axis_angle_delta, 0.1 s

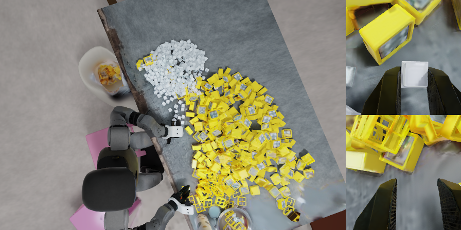R 268 -108 80, 64 45 -62, 10 -85 -51, 25. L 235 154 57, 70 -7 -72, -2 -100 8, 15. Camera 197 158 1062, 0 9 -100, 100 1 0

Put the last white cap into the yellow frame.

right position: 0.2 2.3 2.3; rotation: 0.95 0.05 0.32 23.6; gripper: 2.5
left position: 0.9 -3.5 3.0; rotation: -0.20 -0.73 -0.66 23.4; gripper: 0.9
